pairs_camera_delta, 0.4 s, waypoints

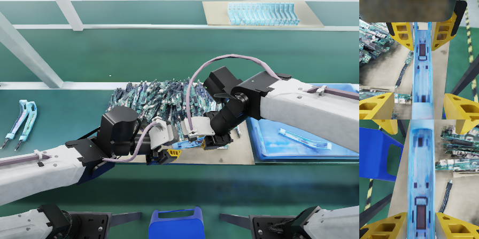R 73 64 491, -37 52 77, -22 -85 47, 24. L -12 73 480, 86 6 51, 21 86 -46, 47. Camera 559, -1 -49 -87

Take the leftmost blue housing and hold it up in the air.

R: position x=+0 y=+0 z=+0 grip=-7 | L: position x=-5 y=+8 z=+6 rotation rx=-1.0 ry=-0.9 rz=+0.4 grip=-1
